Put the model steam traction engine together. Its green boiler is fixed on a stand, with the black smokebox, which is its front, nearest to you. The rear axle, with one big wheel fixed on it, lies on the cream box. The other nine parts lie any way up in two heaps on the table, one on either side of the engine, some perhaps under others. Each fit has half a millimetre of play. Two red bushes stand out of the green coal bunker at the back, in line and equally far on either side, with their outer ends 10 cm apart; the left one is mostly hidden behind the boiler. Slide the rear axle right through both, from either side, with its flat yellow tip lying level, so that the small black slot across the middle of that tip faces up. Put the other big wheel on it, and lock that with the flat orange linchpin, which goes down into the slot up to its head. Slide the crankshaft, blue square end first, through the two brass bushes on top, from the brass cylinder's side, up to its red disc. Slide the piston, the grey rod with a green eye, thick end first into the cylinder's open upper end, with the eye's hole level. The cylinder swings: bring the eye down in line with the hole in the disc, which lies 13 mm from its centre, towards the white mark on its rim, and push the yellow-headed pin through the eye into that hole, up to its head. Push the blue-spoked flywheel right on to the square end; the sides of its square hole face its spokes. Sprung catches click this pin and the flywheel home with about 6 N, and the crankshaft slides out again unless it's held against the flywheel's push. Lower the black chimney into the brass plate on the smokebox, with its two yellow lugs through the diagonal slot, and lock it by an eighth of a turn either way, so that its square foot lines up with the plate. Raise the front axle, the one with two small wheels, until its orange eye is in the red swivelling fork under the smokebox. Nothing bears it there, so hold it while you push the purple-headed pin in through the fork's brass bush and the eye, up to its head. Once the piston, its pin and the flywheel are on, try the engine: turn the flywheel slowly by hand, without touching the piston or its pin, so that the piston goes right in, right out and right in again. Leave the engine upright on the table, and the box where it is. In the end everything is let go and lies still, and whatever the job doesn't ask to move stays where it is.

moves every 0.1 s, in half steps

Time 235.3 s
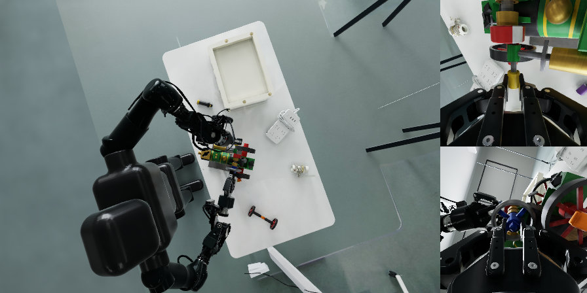C588 R516804234523499597525597495024e472778122 L520804267550586491585449484017e451708303

L498500487
L497500484
L498498482
L496500480
L497500478e508492488
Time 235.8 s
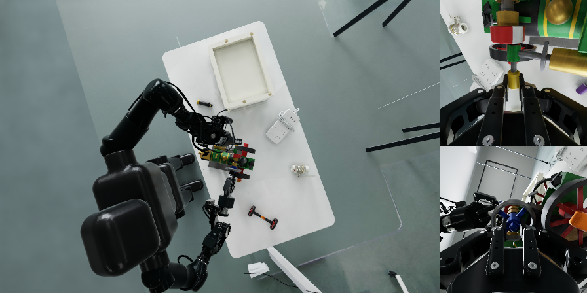C588 R516804234523499597525597495024e472778122 L520804267550586492585449484016e451708303

L496500475e509492486
L496498473
L495500471
L495500471
L495500471
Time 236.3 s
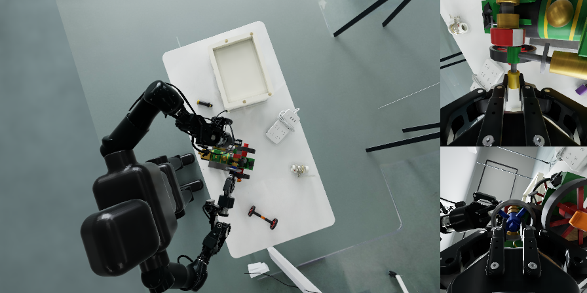C588 R516804234523499597525597495024e472778122 L520804266550586493585449484016e453706301

L495500471497504503490
L493498470
L495498471496506501490
L494500473494506500490
L494500473494506500490
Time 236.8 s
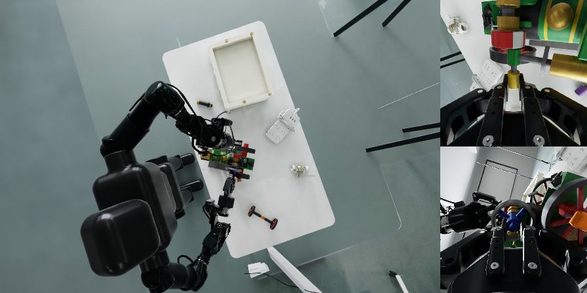C588 R516804234523499597525597495024e472778122 L520804264550586492585450484016e453706300

L494500475496506501490
L499500491
L499500491
L498500493
L498500493
L499500491497502501514
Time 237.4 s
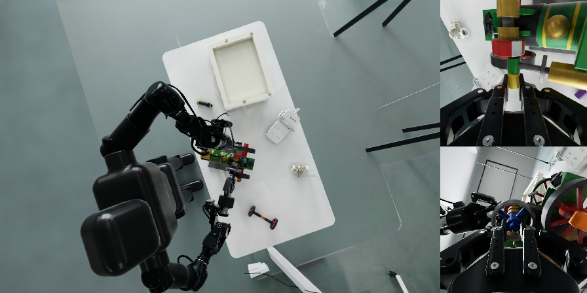C588 R516804234523499597525597495024e472778122 L520803263550586491585450484016e453706300

L499500491497502501510
L498500493498502499507
L500502506
L500502506
L501500504
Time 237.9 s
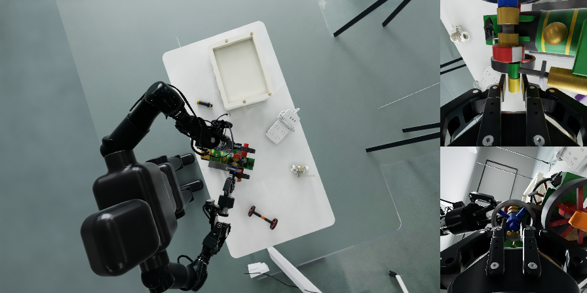C588 R516804234523499597525597495024e472778122 L519803262550586489585449483025e452706301

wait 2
L485476506
L472452508
L466452526502498501500
L463464547
L462470557502498501500
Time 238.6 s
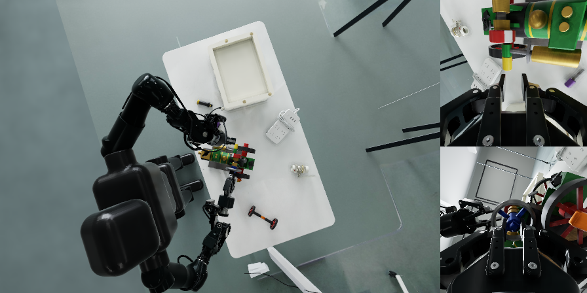C588 R516804234523499597525597495024e472778122 L512795269549587491585451483025e444700305

L463478559501498503500
L466486563501498503500
L467492567504496501500
L480494540
L481494538
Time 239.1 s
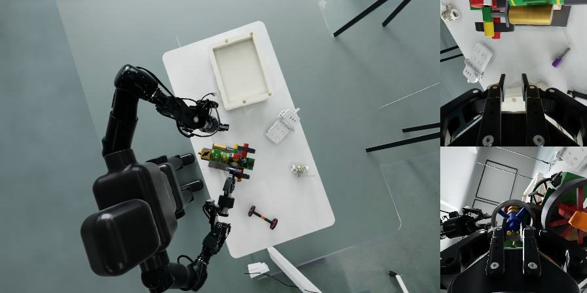C588 R516804234523499597525597495024e472778122 L504792282548588494586452483025e431697311

L472494552501500503500
L467494567
L482492540
L482494542502498501500
L473494554e461492504
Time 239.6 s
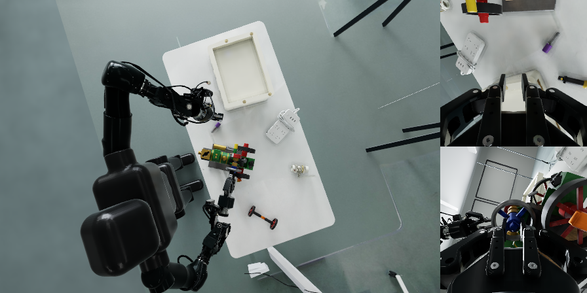C588 R516804234523499597525597495024e472778122 L497792295546589495587454483025e421697314

L469492568502496501500e452494505
L483492543
L483494539
L477494545501500503500
L477494549
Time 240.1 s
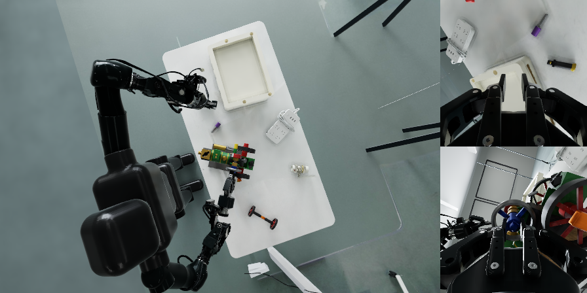C588 R516804234523499597525597495024e472778122 L491791308544590497588456483025e411697316

L485494537
L489496526500498500500e489492496
L490496522e494490494
L494494519
L494496517503500499500
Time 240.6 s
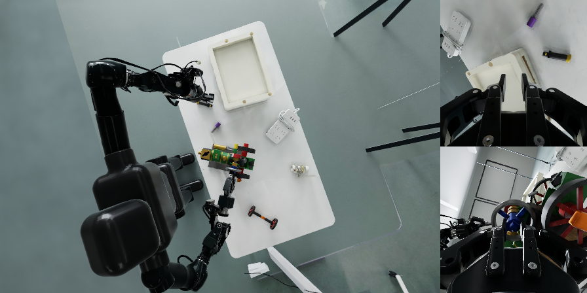C588 R516804234523499597525597495024e472778122 L488790315544590498588456484025e408697315

L494498513
L494498511
L494498511e502490494
L496498513e503486492
L499494510
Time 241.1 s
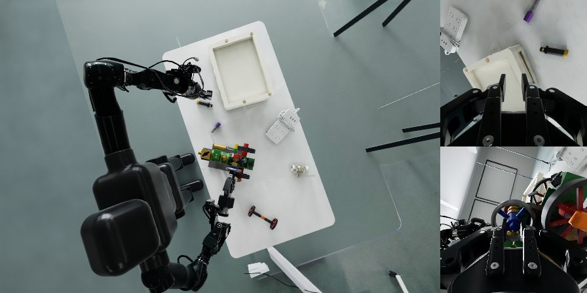C588 R516804234523499597525597495024e472778122 L486790318544590499588456484025e406696315

L501496503
hold
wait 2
R500500500495500484500
R500500500492500468500
R500500500491500463500
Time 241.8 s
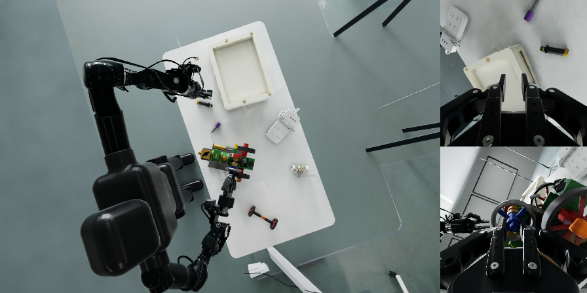C588 R516804234523499597539592491024e472777122 L486790318544590499588456483025e406696315

R500500500491500463500
R500500500491500463500
R500500500492500461500
R500500500492500461500
R500498500491500463500
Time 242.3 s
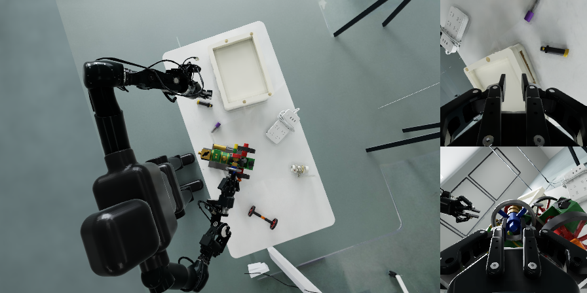C588 R516804234523499597566574485024e473776121 L486789318544590499588456483025e406696315

R500498500491500463500
R500498500491500463500
R500498500493500464500
R500498500494500462500
R499500502492500461500
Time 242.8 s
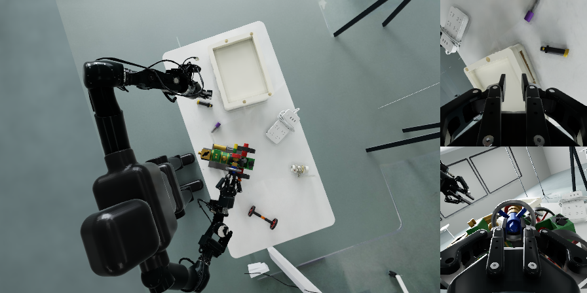C588 R517804234523498597588542480024e475775121 L486789318544590499588456483025e406696315

R499500502491500463500
R500498500491500463500
R500498500491500463500
R500498500491500463500
R499498502492500461500
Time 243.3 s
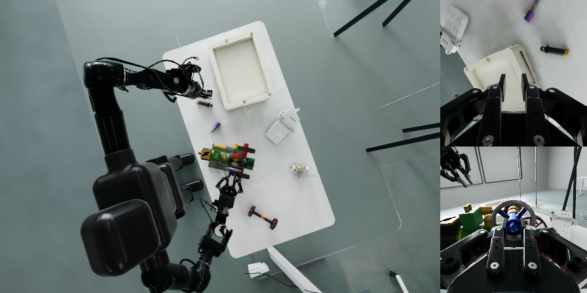C588 R517804234523498597597507478024e476775121 L486789318544590499588456483025e406696315

R499498502492498461500
R500498500493498464500
R500498500493500464500
R499498502491500463500
R499498502491500463500
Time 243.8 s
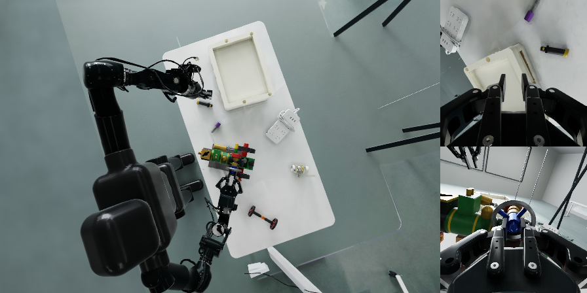C588 R517804234522498598594472479024e477774121 L486789318544590499588456483025e406696315

R497498501493500464500
R497498501493500464500
R497498501493500464500
R497498501493500464500
R497498501493500464500
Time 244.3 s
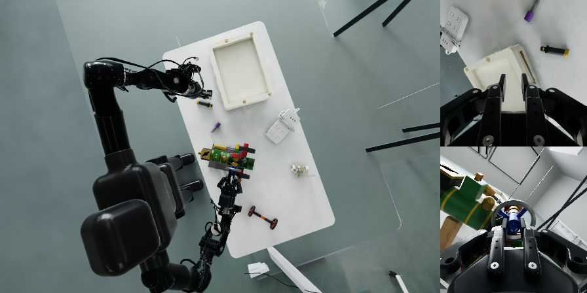C588 R517803234521498598578440482024e477774121 L486789318544590499588456483025e406696315

R497498501493500464500
R497498501493500464500
R497498501493500464500
R497498501493500464500
R497498501493500464500
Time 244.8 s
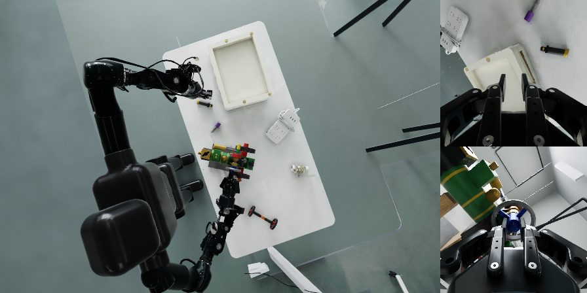C588 R517803234521499598555418487024e477775121 L486789318544590499588456483025e406696315

R497498501491500463500
R497498503492500461500
R497498501494498462500
R497500501493498464500
R497500503491500463500
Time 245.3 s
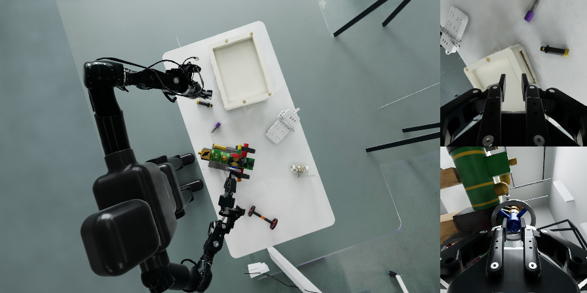C588 R517803234520499598523403494024e478774121 L486789318544590499588456483025e406696315

R497498501491500463500
R496498501491498463500
R496500501492498461500e491506501
R496500501492500461500e489510503
R495500503494500466500
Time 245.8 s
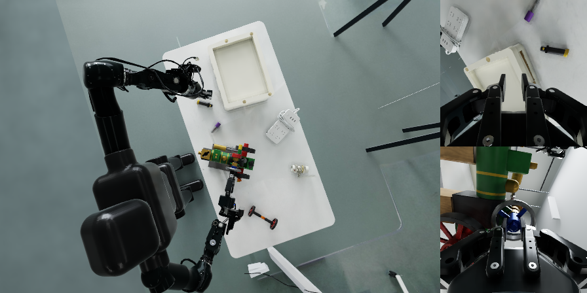C588 R517803234520500598484401503024e477774121 L486789318544590499588456483025e406696315

R495500503492500466500
R495500503491500463500
R496500501491498463500
R496500501492498461500
R495500503492498461500
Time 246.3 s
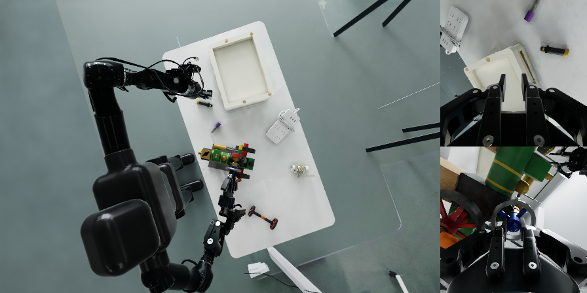C588 R517802234521500598455411510024e478774121 L486789318544590499588456483025e406696315

R495500503493498464500
R496500501491498463500
R496502501491500463500
R495502503491500463500e500500500
R495502503491498463500
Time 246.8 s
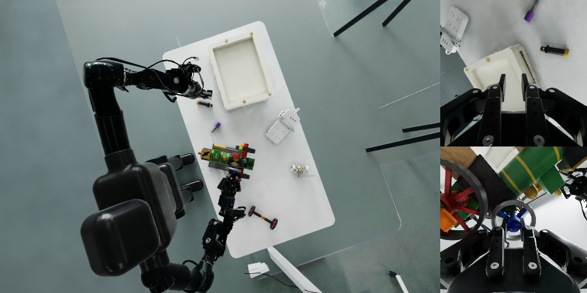C588 R516802234521501598425436517024e480773121 L486789318544590499588456483025e406696315

R496502501491498463500
R496502501491498463500
R496502501491500463500
R496502501491500463500
R496502501491498463500
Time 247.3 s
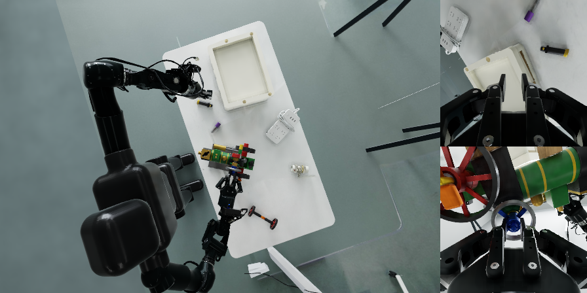C588 R516802234522501598408467521024e481772121 L486789318544590499588456483025e406696315

R496502501491498463500
R496502501491500463500
R497504501491500463500
R497504501491498463500e494504500
R497504501491498463500e494504500
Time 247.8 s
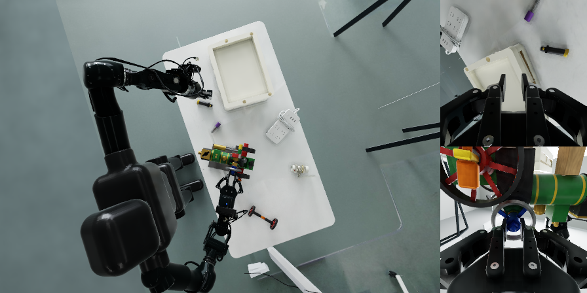C588 R516803234521501598402500521024e482771121 L486789318544590499588456483025e406696315

R496504501491502465500
R497504501494502481500
R497504501
R497504501
R497504501
R497504501
R497504501
R497504501
R497504501
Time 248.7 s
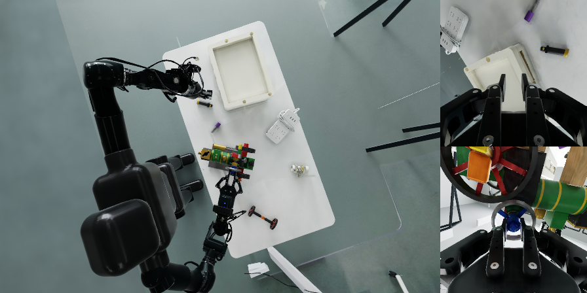C588 R516803234522501597404516522024e481771121 L486789318544590499588456483025e406696315

R497504501500498500514
R497504501500498500506
hold
hold
hold
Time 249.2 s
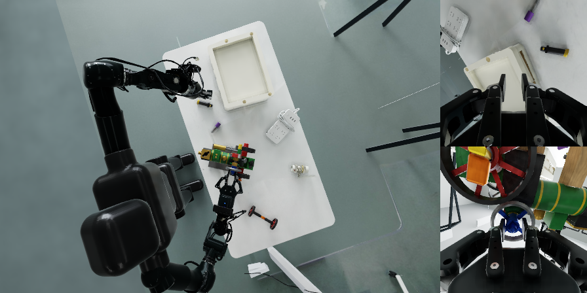C588 R516803235522502598404515521031e481771121 L486789318544590499588456483025e406696315

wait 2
R499502496
R499504491
R500504494508500547500
R501506496518502592500
R496500499524500605500
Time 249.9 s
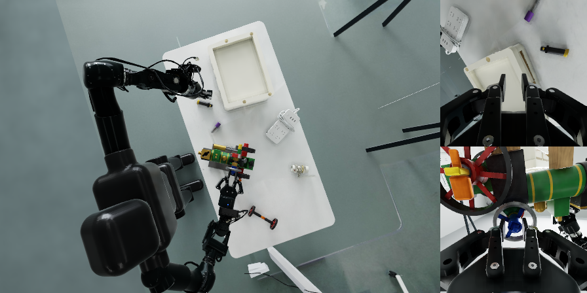C588 R516803234522502598406472522031e481772121 L486789318544590499588456483025e406696315

R494500500526500606500
R494500500524500605500
R494502500522498604500
R494500500524498603500
R494500500524500603500
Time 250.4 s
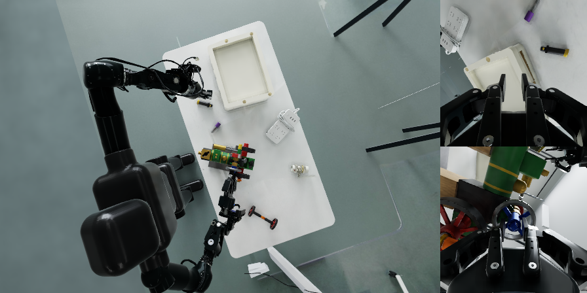C588 R517803233520501598474404506031e477774121 L486789318544590499588456483025e406696315

R494502500524500605500
R494502500524500605500
R493500502523500603500
R493500502523498603500
R493498502524498603500
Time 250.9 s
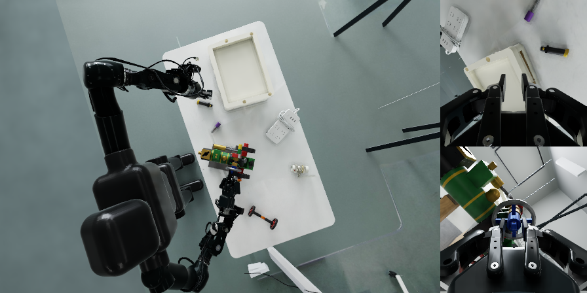C588 R517803233521500598566427485031e474776121 L486789318544590499588456483025e406696315

R496500501522500598500
R494500500514500558500
R494500500503498516469
R496502499499500502469
R498502499500500500477
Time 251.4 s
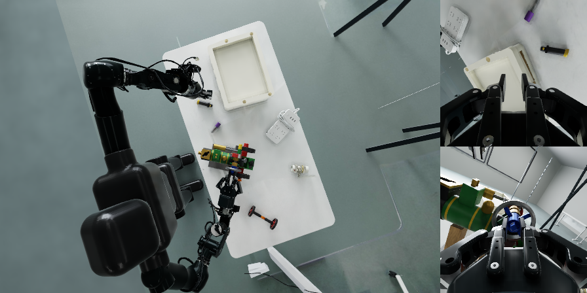C588 R517803234522499598587455480024e473776121 L486789318544590499588456483025e406696315

R498502499500500500477
R498502499500500500477
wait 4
R498502499495498484507
R498502499492498468500
R500502500491500463500
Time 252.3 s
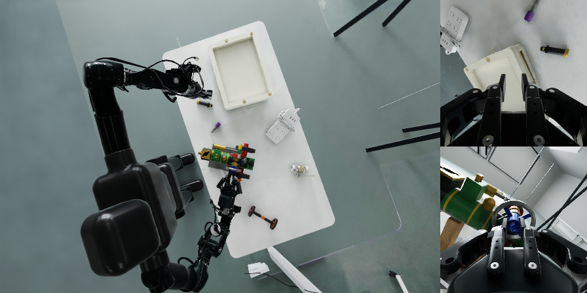C588 R517803233521499598581444482024e473776121 L486789318544590499588456483025e406696315

R500502500491500463500
R500502500491500463500
R500500500493500464500
R500500500493500464500
R500500500491500463500
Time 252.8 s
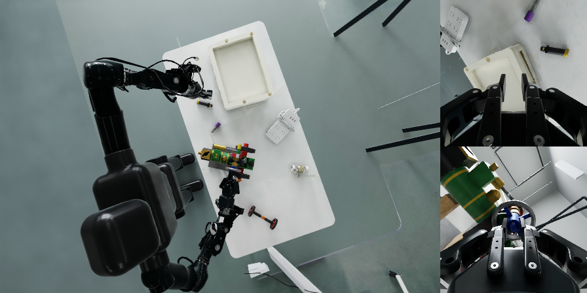C588 R517803233521499598554417488024e473777121 L486789318544590499588456483025e406696315

R500500500491500463500
R500500500493500464500
R500500500493500464500
R499500502491500463500
R501500503491498463500
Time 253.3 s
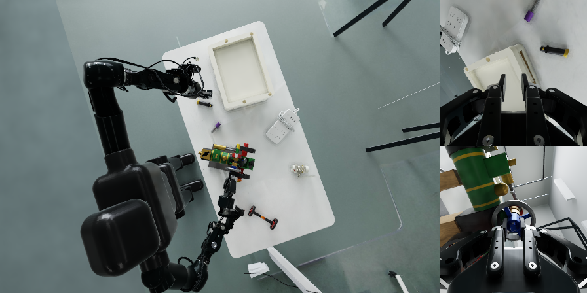C588 R516803233521499598522403495024e473777121 L486789318544590499588456483025e406696315

R499500502491498463500
R499500502491500463500
R500498500491500463500
R500498500492498461500
R500498500492498461500
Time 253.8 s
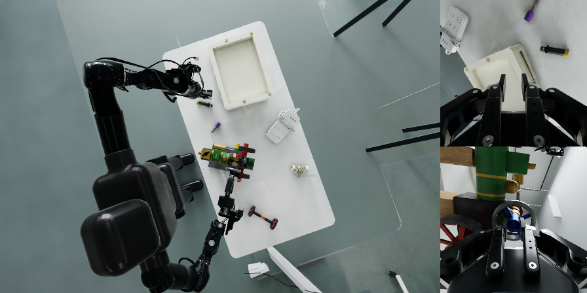C588 R516803234521500598487401503024e475776121 L486789318544590499588456483025e406696315

R499498502491500463500
R499498502491500463500
R499498502491498463500
R499498502492498461500e499502502
R499498502492498461500e497502501
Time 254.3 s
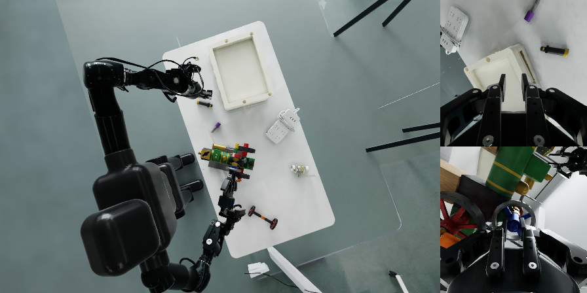C588 R516803234520501598453412511024e476775121 L486789318544590499588456483025e406696315

R497498501493500464500
R497498501493500464500
R497498501493498464500
R497498501493498464500
R497498501491498463500
